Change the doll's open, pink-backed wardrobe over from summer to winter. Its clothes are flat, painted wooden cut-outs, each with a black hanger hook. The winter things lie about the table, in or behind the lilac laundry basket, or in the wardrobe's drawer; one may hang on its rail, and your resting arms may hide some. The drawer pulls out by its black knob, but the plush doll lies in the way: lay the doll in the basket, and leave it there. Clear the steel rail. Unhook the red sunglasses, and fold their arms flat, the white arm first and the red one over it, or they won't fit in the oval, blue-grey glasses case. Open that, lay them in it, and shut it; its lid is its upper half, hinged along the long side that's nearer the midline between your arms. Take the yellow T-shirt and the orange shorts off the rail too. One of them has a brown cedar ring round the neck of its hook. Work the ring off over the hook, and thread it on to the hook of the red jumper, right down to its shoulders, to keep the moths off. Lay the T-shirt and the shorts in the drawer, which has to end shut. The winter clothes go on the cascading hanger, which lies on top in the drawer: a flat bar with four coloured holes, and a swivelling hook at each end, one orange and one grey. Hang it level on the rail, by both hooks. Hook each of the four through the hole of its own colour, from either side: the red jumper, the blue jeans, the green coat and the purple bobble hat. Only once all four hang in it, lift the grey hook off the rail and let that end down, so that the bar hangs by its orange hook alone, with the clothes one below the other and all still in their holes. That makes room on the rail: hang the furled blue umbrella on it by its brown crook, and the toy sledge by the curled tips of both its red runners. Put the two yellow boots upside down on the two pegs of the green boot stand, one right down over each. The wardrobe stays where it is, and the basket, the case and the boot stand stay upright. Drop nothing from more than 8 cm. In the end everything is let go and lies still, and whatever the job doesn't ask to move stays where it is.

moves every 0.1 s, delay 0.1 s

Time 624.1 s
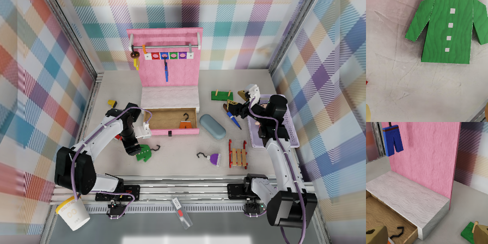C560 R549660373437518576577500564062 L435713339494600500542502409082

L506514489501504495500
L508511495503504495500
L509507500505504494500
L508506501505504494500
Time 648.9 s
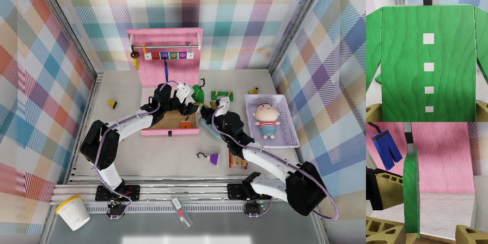C560 R522673374457511590588528538035 L513681384586530542545497411063

R498474494509498506500 L499502500
R498474494509498506500 L499502500
R498474494509498506500 L499502500
R499474494509498506500 L499502500
R499474494509498506500 L499502500
R499475494509498506500
R498475495509498506500
R498476495509498506500
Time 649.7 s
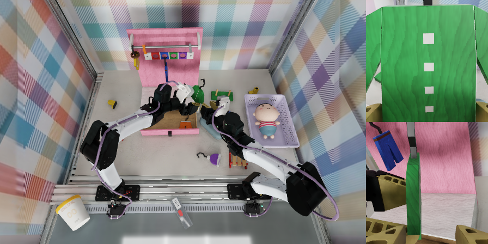C560 R522672374457510590588528539035 L513681383585531542545496411063

R498476495509498506500
R498476495509498506500
R498476495509498506500
R498476495509498506500
R498476495508498506500
R499477496508498506500
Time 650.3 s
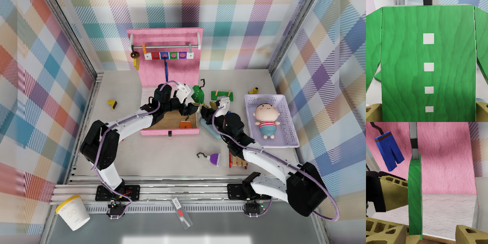C560 R522671373457508590587528540035 L513681383585531542545496411063

R499482498506499504500
R499487499504499503500
R499490499504499503500
R499490499504499503500
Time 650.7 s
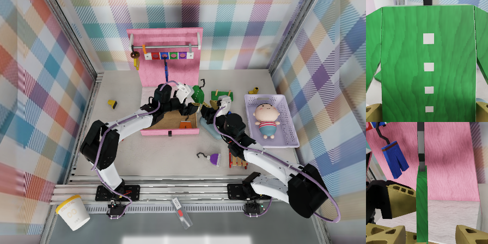C560 R522669373456505590587528541035 L513681383585531542545496411063

R499490499503499503500
R499490499503499502500
R499490499503499502500
R499490499503499502500
R499490500503499502500
R499490500503499502500
R499491500503499502500
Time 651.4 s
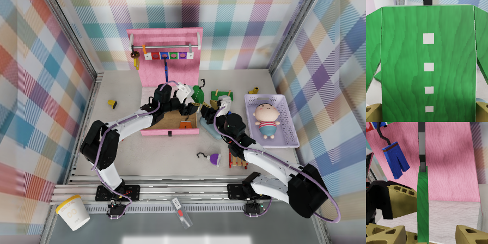C560 R522668373456505590586528541035 L513681383585531542545496411063

R499491500503500502500
R499491500503500502500
R500491500503500502500
R500491500503500502500
R500491500503500502500
R500491500503500503500
R500491500503500503500
R500492500503500502500
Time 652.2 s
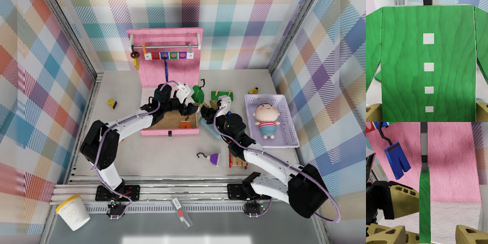C560 R522668373455504589586529542035 L513681383585531542545496411063

R500493500
R500494500
R500494500
R498495504501500501500
R496495507
R495495510500500500500
R494495512
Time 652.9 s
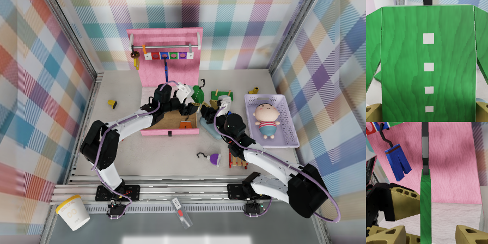C560 R522669373455504589586528542035 L513681383585531542545496411063

R493491513
R493489513501501501500
R493489513
R495489511
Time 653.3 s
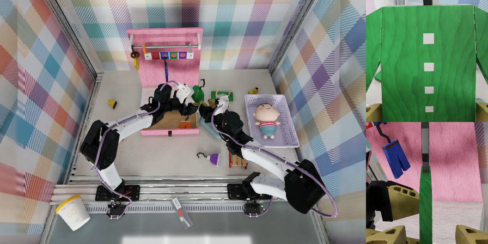C560 R520669375455506589586528542035 L513681383585531542545496411063

R498490509
R499490507
R499489507
R499489507
R499489507
R499489507
R499489507
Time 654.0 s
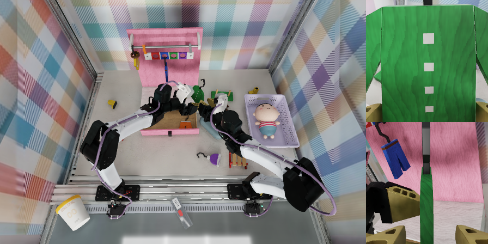C560 R519669376455506589587528542035 L513681383585531542545496411063

R499491505
R500494503
R500497502
R501498502
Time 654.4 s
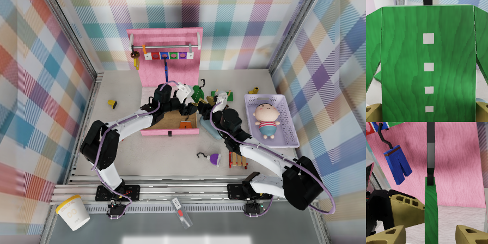C560 R519667377455504589586528542035 L513681383585531542545496411063

R500498501
R500498501
R500498501
R501498502
R501498501
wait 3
R499500505499500500500
R497500509
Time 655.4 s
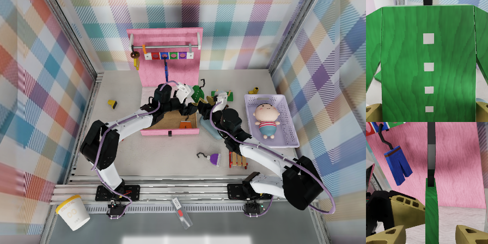C560 R519667377455504589586528542035 L513681383585531542545496411063

R497500508
R498502508498501499500
R499502508
R498502509
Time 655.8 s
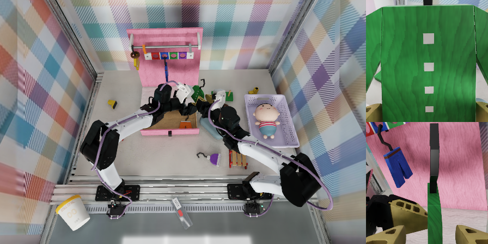C560 R517665380455504589586528542035 L513681383585531542545496411063

R499505509
R499505509
R499503509498501499500
R500501507
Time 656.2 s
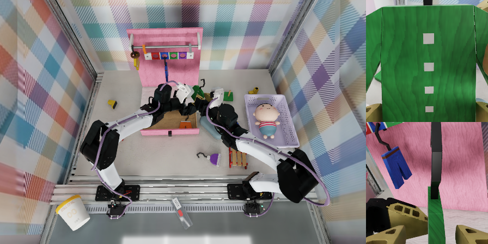C560 R516666382455506589587528541035 L513681383585531542545496411063

R501502504
R502504502
R503506502
R503506502
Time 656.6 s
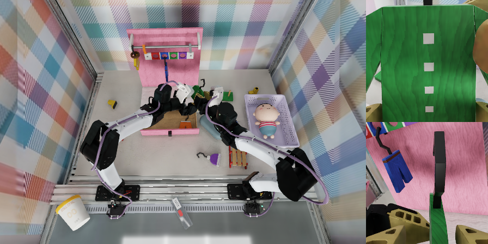C560 R515665383456505589587528541035 L513681383585531542545496411063

R503506502
R503506502
R502506502
R502506502
R501506501
R500506501
R500506500
R500506500
R500506500
R500505500
R500505500
R500505500
R500505500
R500505500
R500505500
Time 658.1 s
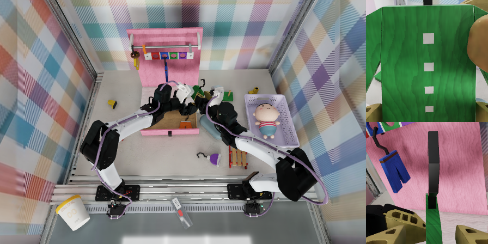C560 R516666383456506590587528541035 L513681383585531542545496411063

R500504500
R500503500
R499502500
hold
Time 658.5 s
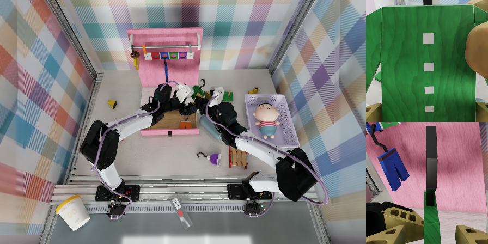C560 R516666383456506590587528540035 L513681383585531542545496411063

hold
R499501500500500500465
R499501500500500500465
R500501500500500500487
R499501499500500500491
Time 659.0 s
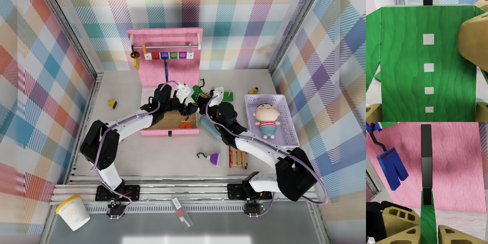C560 R516667383456507590587528540010 L513681383585531542545496411063

R499501499500500500491
R499501499500500500491
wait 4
R500501500 L498501502500499500518
R501500501 L495502504499498500518
R500501500 L496502504499498500516
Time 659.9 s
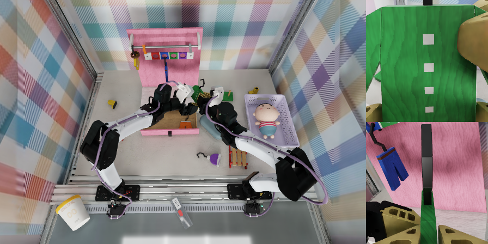C560 R516667383456507590587528540010 L513681383585531542545496411071

R500500500 L498502502
L498502502
L498502502
R501499499 L485497496500497500500
R501499498 L472493489501495499500
R501499497 L469493487501495499500
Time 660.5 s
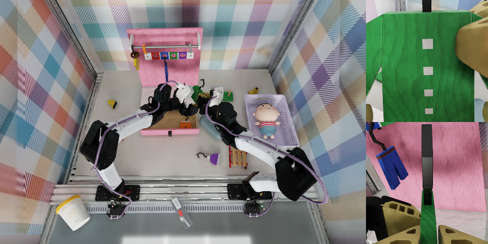C560 R516667383456507590587528540010 L511679383585529544546497411079

R498497498501501499491 L462502489499494499500
R494496499502501498491 L460513494498494500500
R493494500503501497491 L454525495495493500500
R493493501503501497491 L467524494495496500500
